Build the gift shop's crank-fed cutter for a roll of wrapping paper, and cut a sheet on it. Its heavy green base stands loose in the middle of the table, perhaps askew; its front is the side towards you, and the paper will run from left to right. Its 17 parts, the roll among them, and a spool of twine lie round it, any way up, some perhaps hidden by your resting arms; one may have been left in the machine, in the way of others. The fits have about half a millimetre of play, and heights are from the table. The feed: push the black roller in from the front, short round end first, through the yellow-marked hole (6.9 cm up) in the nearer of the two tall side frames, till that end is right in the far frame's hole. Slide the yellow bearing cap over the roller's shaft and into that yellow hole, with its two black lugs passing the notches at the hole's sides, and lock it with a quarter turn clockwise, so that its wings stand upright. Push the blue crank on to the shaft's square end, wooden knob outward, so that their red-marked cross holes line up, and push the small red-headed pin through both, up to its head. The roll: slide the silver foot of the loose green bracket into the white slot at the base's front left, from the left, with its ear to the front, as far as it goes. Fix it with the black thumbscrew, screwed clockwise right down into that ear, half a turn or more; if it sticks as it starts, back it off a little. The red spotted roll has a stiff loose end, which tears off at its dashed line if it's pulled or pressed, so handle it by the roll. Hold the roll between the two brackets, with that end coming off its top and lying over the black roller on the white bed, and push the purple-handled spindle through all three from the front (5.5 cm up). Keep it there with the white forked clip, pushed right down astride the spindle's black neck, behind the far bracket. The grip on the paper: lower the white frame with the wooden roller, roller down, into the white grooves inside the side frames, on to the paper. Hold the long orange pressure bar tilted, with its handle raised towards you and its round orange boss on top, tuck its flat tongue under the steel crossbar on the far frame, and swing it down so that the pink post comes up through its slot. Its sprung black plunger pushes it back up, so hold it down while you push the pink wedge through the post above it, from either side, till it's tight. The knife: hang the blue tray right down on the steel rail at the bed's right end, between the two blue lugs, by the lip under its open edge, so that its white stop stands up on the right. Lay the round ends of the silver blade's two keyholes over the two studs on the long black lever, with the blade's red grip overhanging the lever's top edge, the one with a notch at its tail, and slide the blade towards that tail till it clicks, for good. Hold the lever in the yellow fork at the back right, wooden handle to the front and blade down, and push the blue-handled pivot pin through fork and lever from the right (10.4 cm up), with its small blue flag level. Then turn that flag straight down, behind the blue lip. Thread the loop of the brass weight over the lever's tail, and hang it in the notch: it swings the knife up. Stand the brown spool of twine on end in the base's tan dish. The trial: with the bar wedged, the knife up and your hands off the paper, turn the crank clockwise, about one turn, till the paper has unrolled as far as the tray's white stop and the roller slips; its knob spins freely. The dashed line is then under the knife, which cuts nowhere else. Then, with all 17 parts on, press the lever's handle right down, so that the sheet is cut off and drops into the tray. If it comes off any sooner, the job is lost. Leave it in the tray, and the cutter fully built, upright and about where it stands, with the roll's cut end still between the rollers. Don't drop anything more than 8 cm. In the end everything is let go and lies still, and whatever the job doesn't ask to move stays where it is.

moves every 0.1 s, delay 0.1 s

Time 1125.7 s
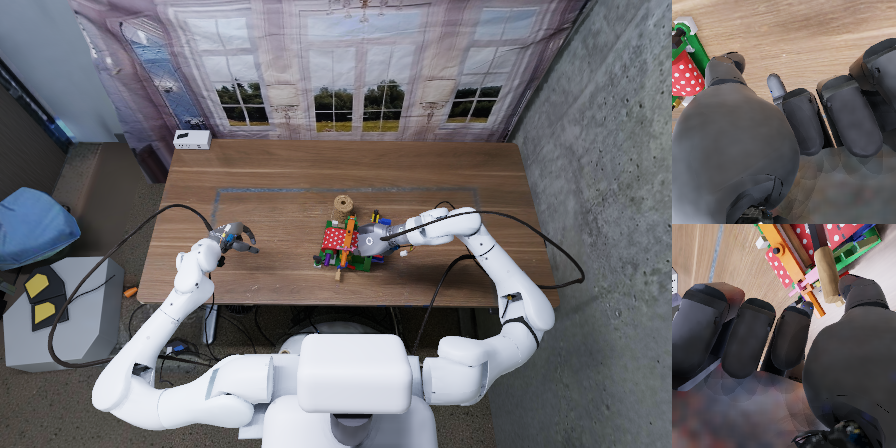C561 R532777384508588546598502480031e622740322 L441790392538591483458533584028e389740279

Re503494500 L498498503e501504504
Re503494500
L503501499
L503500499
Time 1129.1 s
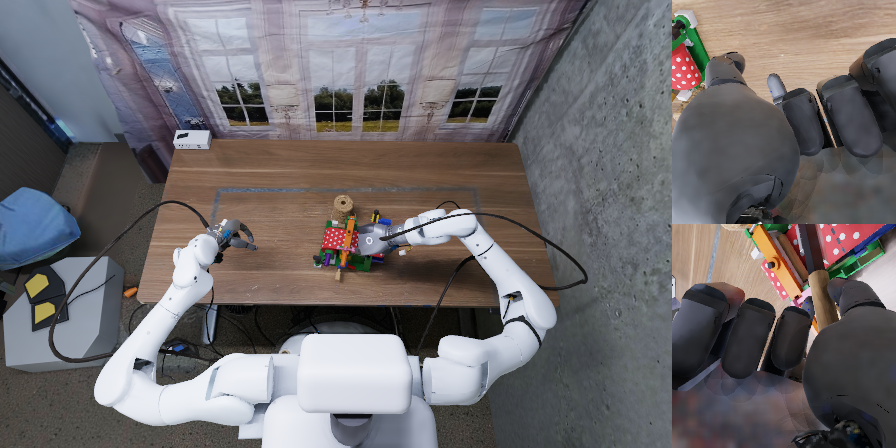C561 R533785389508587548598502480015e622740321 L440790394540590482456537582028e389740282

R499515492509500499490
R499513493508501499490
R499511494506501499490
R500506496503500499490
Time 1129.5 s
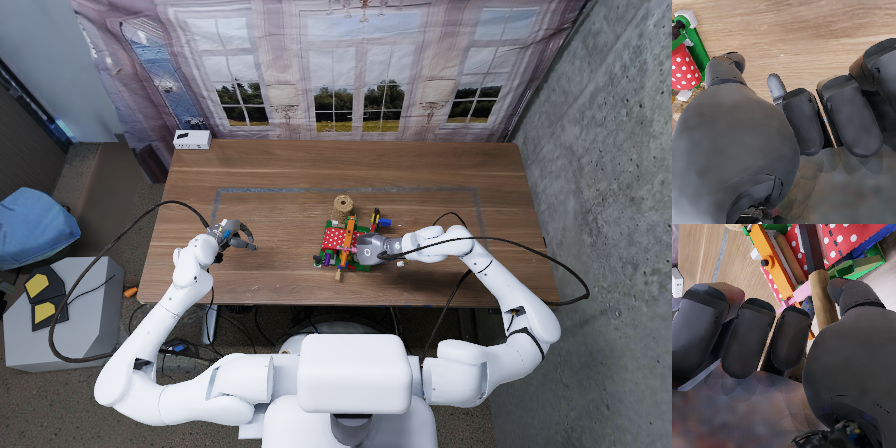C561 R532790386510581558598502481015e625743314 L440790394540590482456537582028e389740282

R500505497502500499490
R500507498504500499490
R500508497504500499490
R500508497504501500490e505499489
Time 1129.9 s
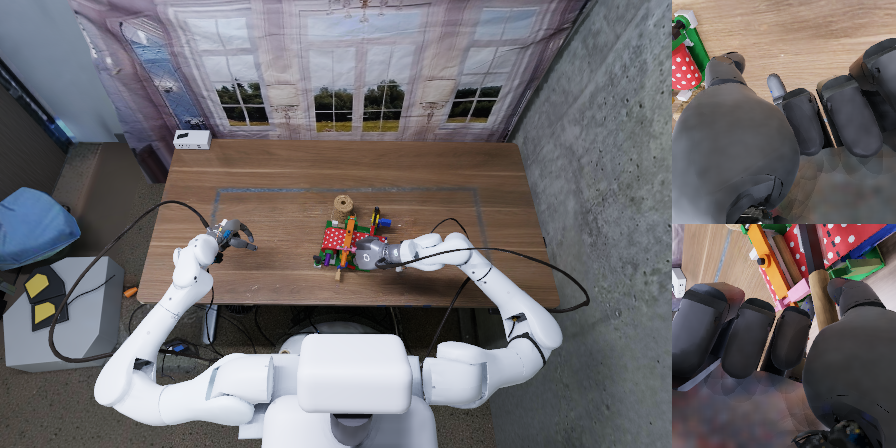C561 R532792385511578562598502481015e625745311 L440790394540590482456537582028e389740282

R500507497503501500490e505498490
R500505498
R500502499
hold
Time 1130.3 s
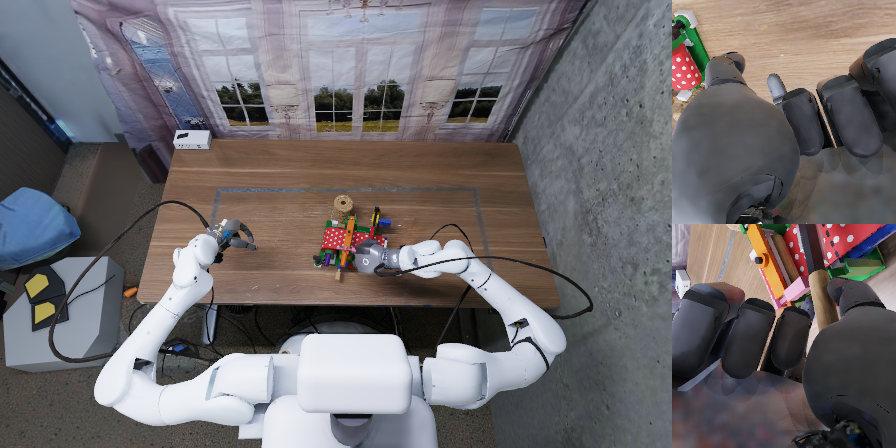C561 R532794385511575565598502480015e627744308 L440790394540590482456537582028e389740282

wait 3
R500504499502500499490
R500506498504500499490
R500508497504500499490
R500508497504500500490
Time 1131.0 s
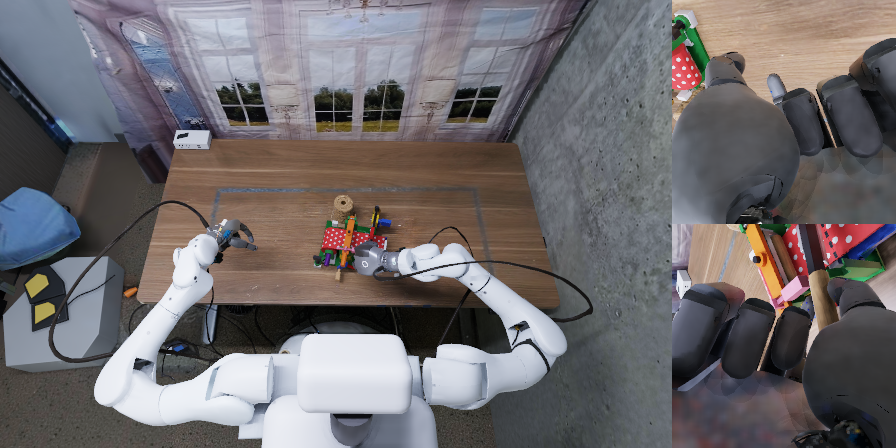C561 R532795384512573567598502481015e627745306 L440790394540590482456537582028e389740282

R500508497504500500490
R500508497504500499490
R500508497504500499490
R500509498504500499490
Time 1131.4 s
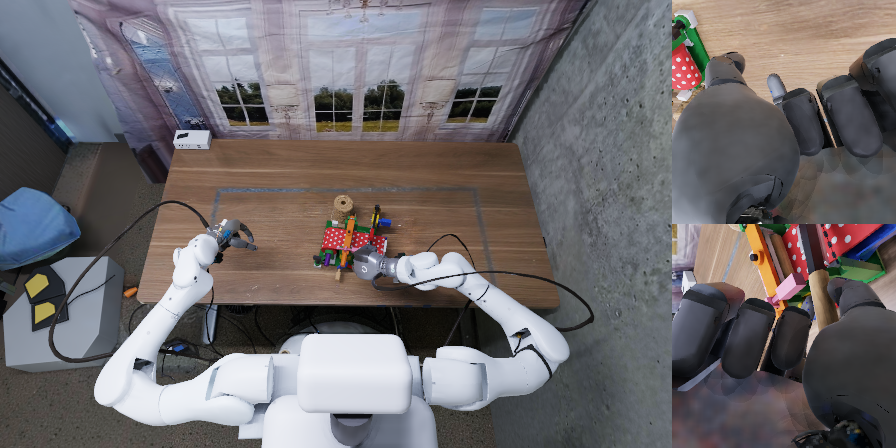C561 R532798383513568572598502481015e628746302 L440790394540590482456537582028e389740282

R500509498504500499490
R501509498504500499490
R501506498
R500506498502500500490
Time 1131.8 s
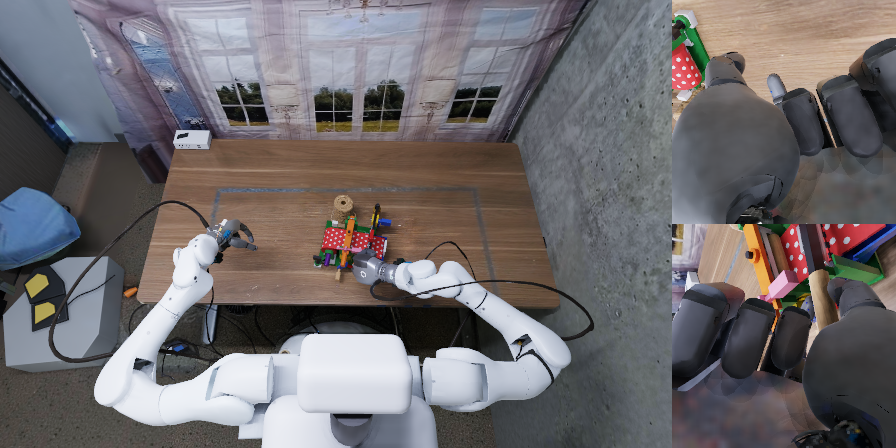C561 R532801383513564576598502481015e628747299 L440790394540590482456537582028e389740282

R500508498504500499490
R500507498
R500506498502500500490
R501507499503500499490
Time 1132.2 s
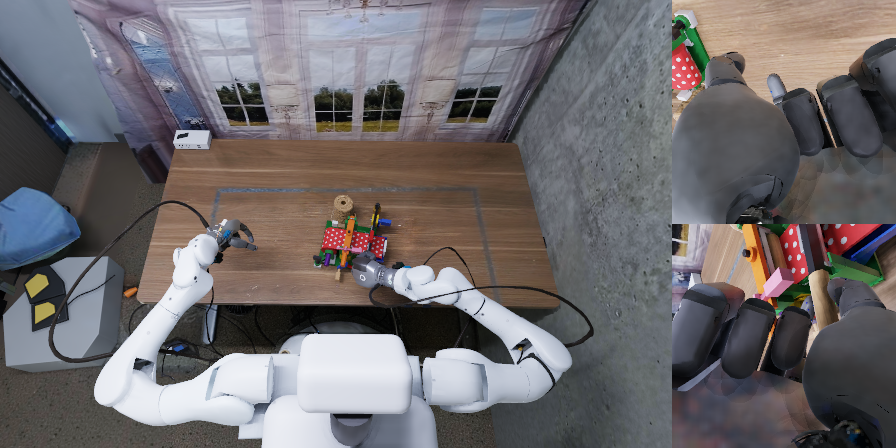C561 R532803383514561578598502481015e628747296 L440790394540590482456537582028e389740282

R501507499
R500507498503500500490
R501508499504500500490
R501507498
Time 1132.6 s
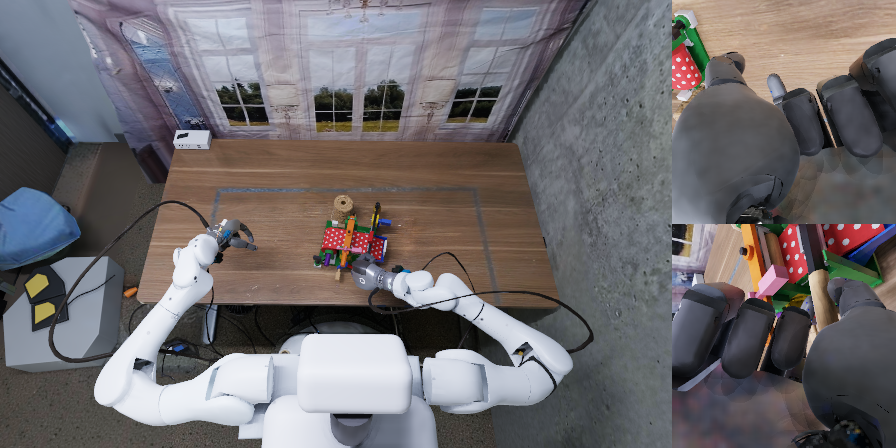C561 R532805382514557581598502481015e628748294 L440790394540590482456537582028e389740282

R500505499502500499490
R500505499503500499490
R500506499503500499490
R500506499503500500490
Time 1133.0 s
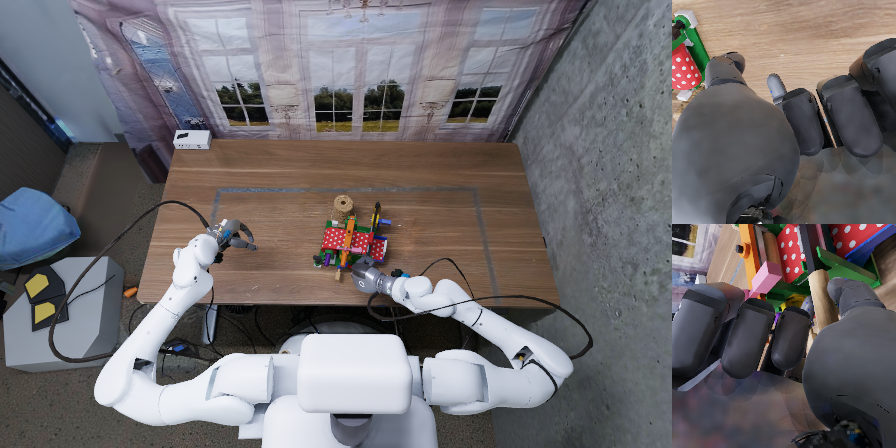C561 R532807382515553583598502481015e629748292 L440790394540590482456537582028e389740282

R500507500503500500490
R500508499504500499490
R500506499
R500503499
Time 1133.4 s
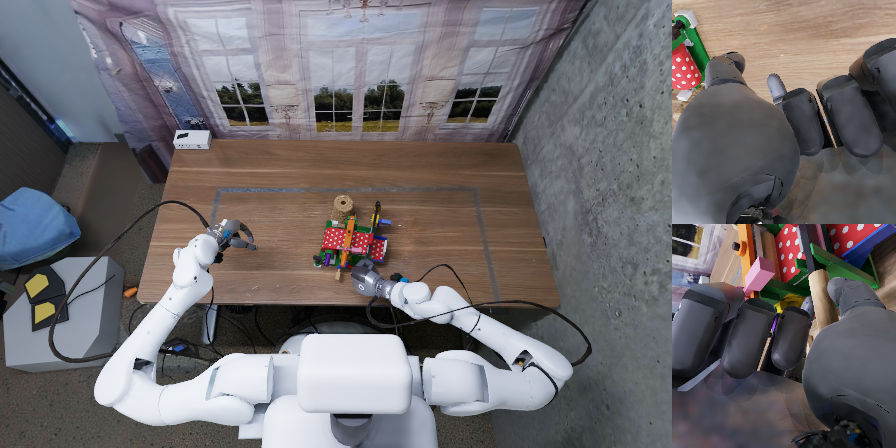C561 R532809382515549586598502482015e628749290 L440790394540590482456537582028e389740282

hold
hold
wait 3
R500493501495500502490
R501485502490500503490
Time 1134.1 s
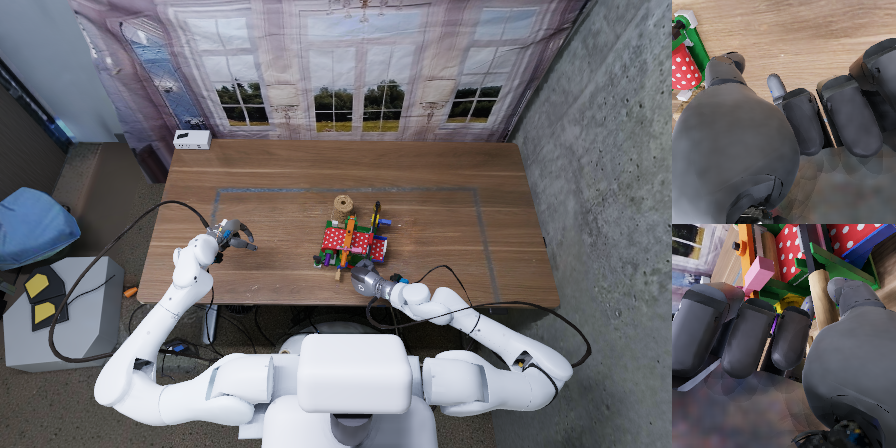C561 R532809382515550585598502481015e628749290 L440790394540590482456537582028e389740282

R501479504489499502490
R501477505489499502490
R501477507489499502490
R501477508489500502490
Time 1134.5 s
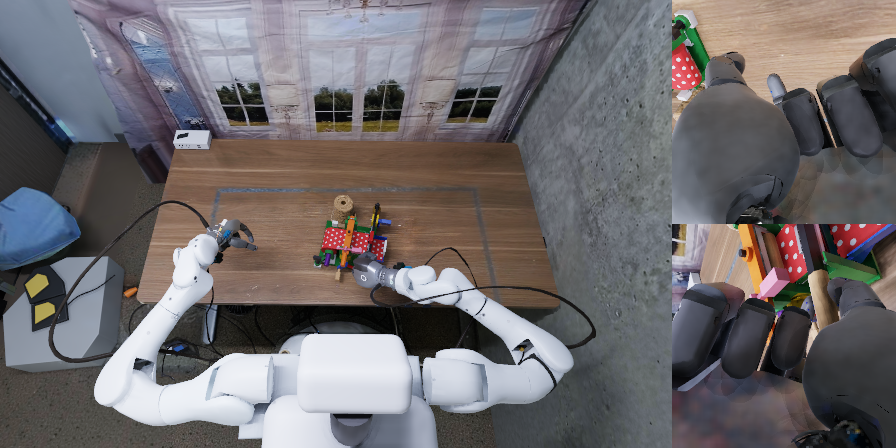C561 R532802382513564576598503481015e628746297 L440790394540590482456537582028e389740282

R500477509489500502490
R500477510489500502490
R501477511489499502490
R501477511489499503490
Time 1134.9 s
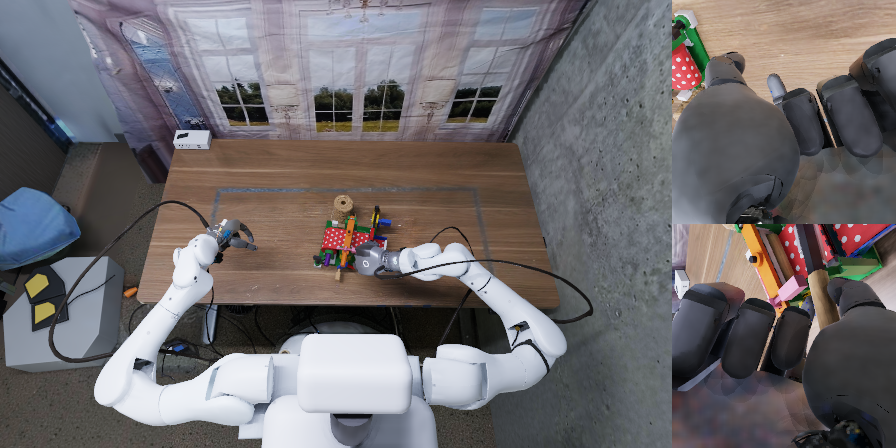C561 R533794384510578562598502480015e626744309 L440790394540590482456537582028e389740282

R501478513489500503490
R501478513489500502490
R500486510494500501490
R500493507
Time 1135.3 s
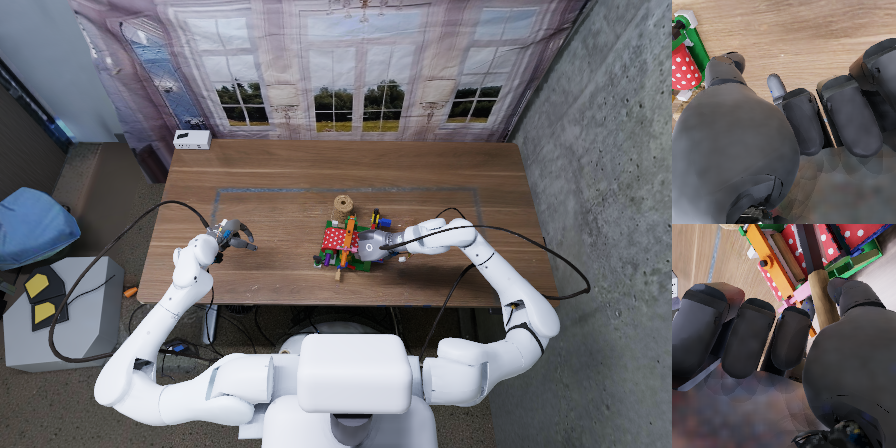C561 R533788387508586550598503480015e624741318 L440790394540590482456537582028e389740282

R500498503
R500498503
R500498503
R500498503
R500498503
R500498503
R500499503501500500514
R500499503501500500514
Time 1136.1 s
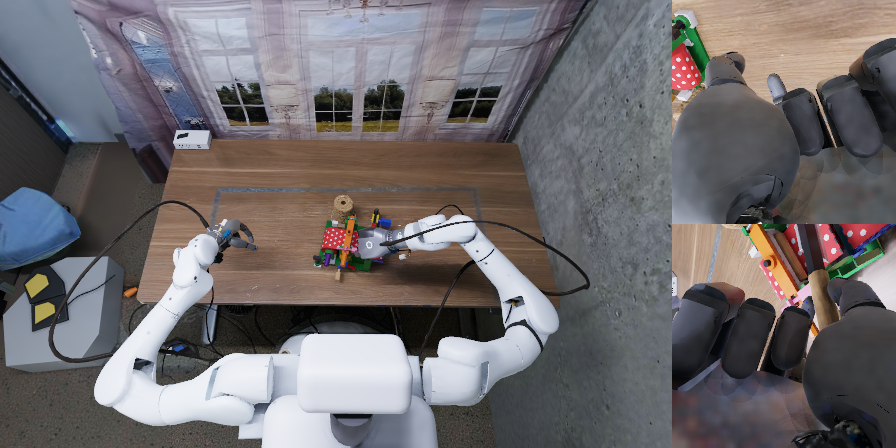C561 R533787388507586550598503481015e623740319 L440790394540590482456537582028e389740282

R501499503501501500511
R500498500
hold
R499499499
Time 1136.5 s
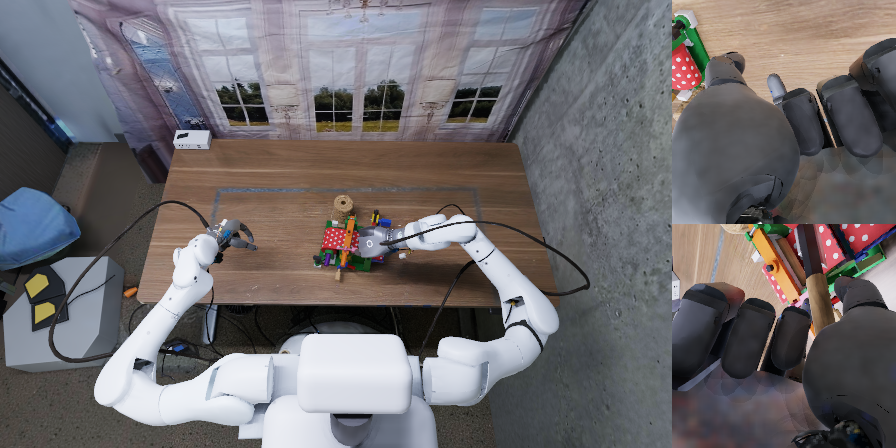C561 R533787389508586551598503480023e623740319 L440790394540590482456537582028e389740282

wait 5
R499494496
R498488493
R499477488
R500469485500501500500
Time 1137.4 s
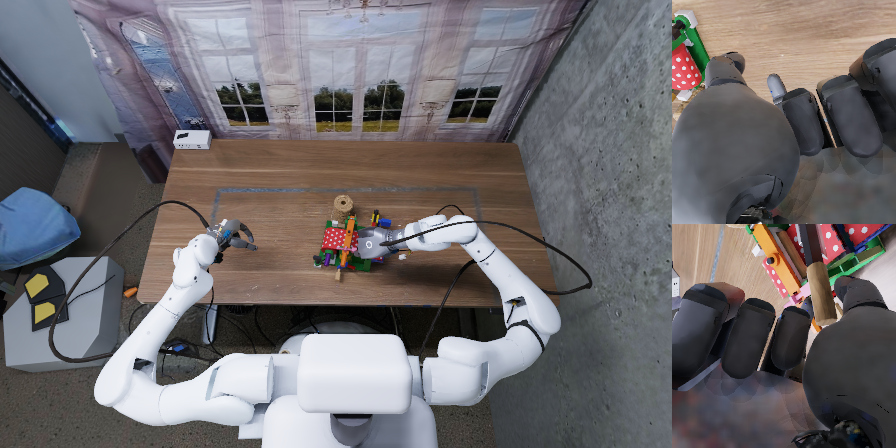C561 R533784386508586550598503480023e624739319 L440790394540590482456537582028e389740282

R508470494493511503500
R517475505487521505500
R526487517484526506500
R528495522483526506500
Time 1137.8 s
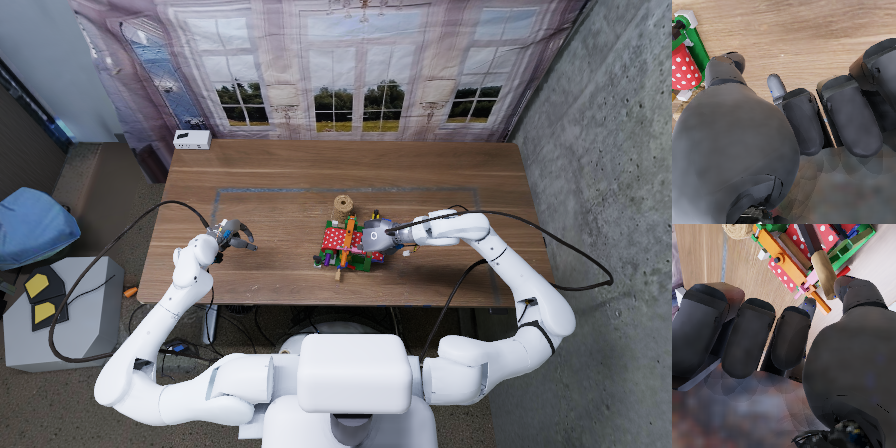C561 R536773384510592537592505461023e628732316 L440790394540590482456537582028e389740282

R530502526483526506500
R530504528483525506500
R532506530483526506500
R532507531483526507500
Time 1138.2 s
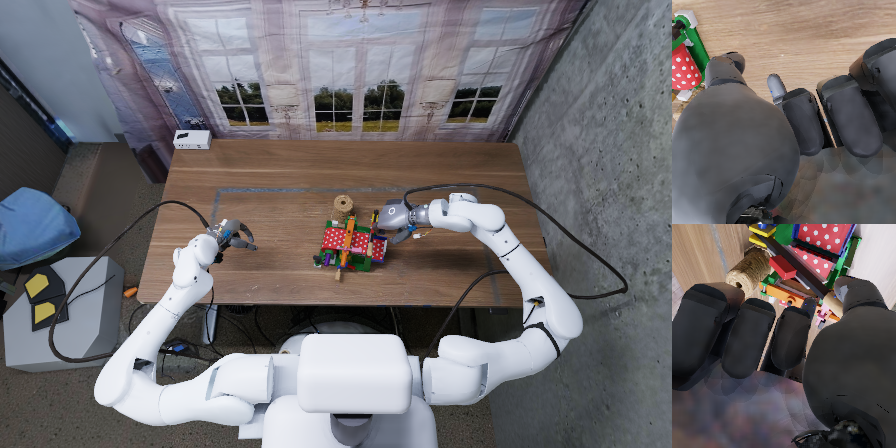C561 R548773396509599506569499428023e630730315 L440790394540590482456537582028e389740282

R531508531483526507505
R531509532482526507505
R529509532482526507500
R529510533483526507500
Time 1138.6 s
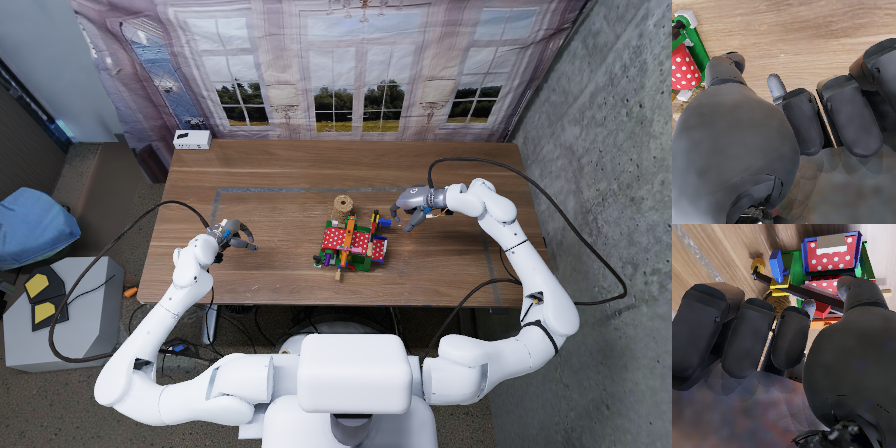C561 R561776408496598480539484409027e628731318 L440790394540590482456537582028e389740282

R526509530484524506500
R523509527485522506500
R516506520489516505500
R512504515492512503500
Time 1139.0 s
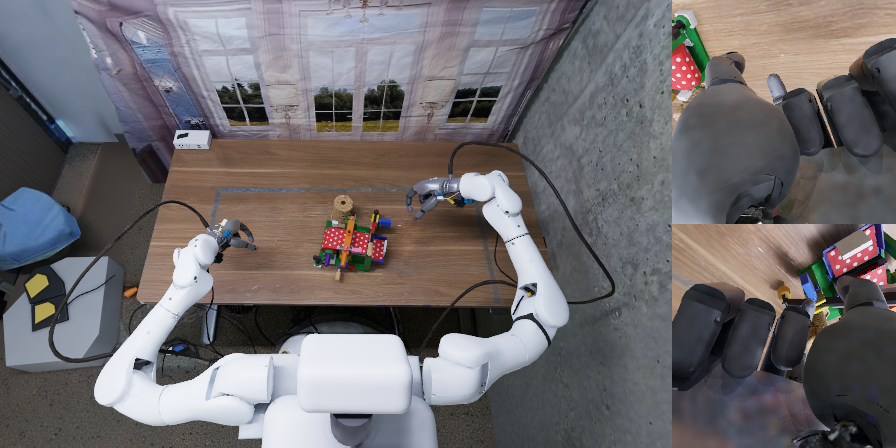C561 R570779418479591465513467407027e625732322 L440790394540590482456537582028e389740282

R506502508496506502500
R502500503e501495501
Re502495500
hold
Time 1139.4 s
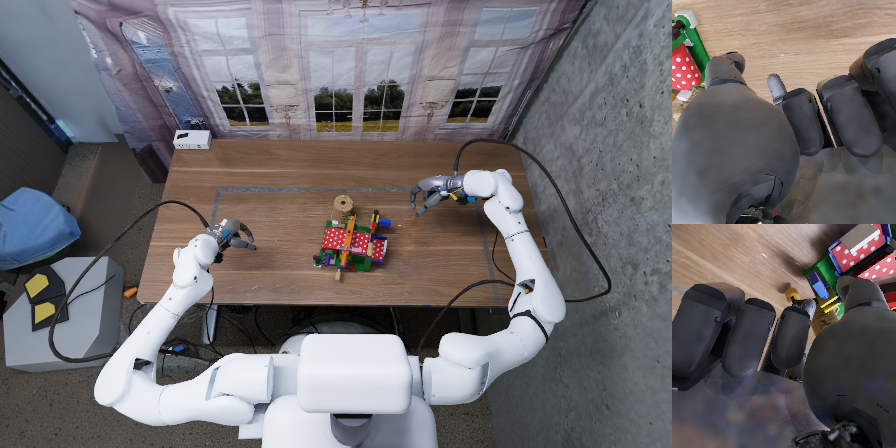C561 R572780420475589463509464407027e624732324 L440790394540590482456537582028e389740282

hold
hold
hold
hold
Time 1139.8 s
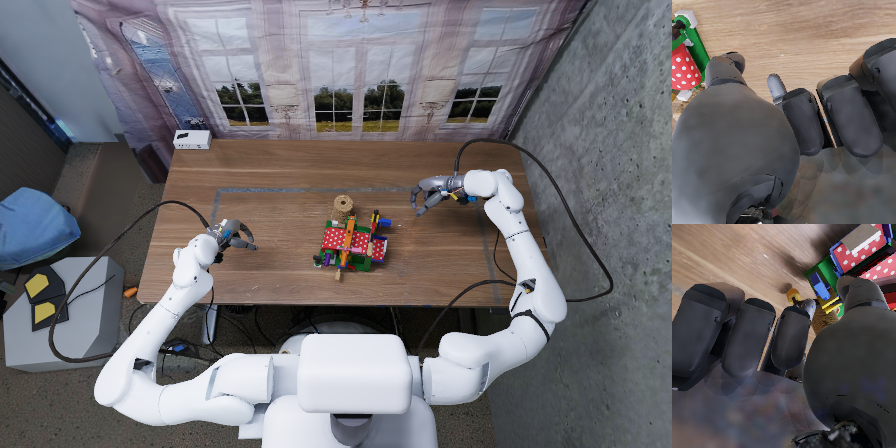C561 R572780420476590463509464407027e625731324 L440790394540590482456537582028e389740282

hold
hold
hold
hold
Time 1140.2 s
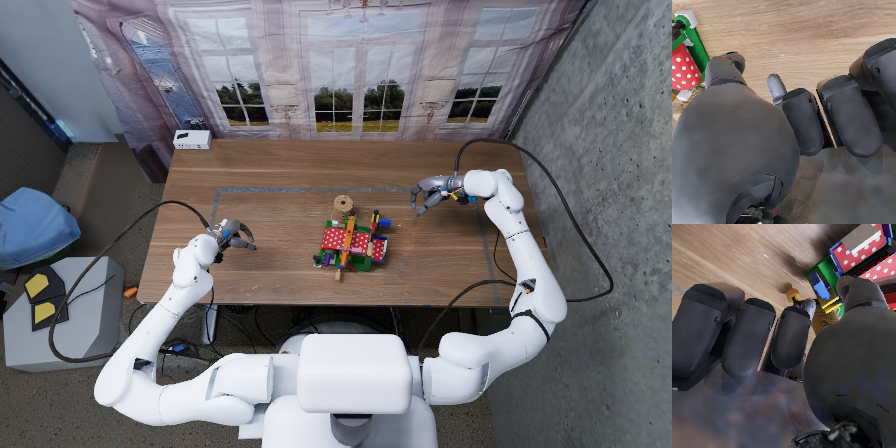C561 R572780420476590463509464407027e625731324 L440790394540590482456537582028e389740282

hold
hold
hold
hold
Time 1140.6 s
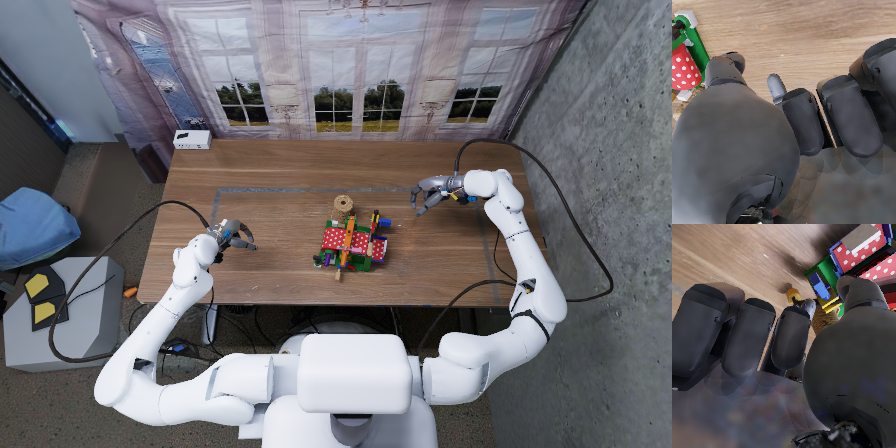C561 R572780420476590463509464407027e625731324 L440790394540590482456537582028e389740282

done
